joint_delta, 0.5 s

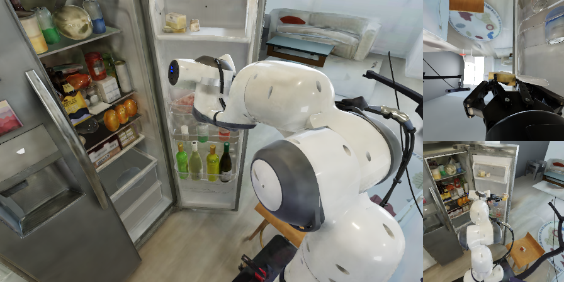R joints -13 3 -6 -106 -74 114 98, 544 -408 1354, -1 -92 -38, 100 1 -4, 43. Camera 33 238 1756, 55 -51 -66, -68 -74 0

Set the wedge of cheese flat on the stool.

R471503472405423587615461
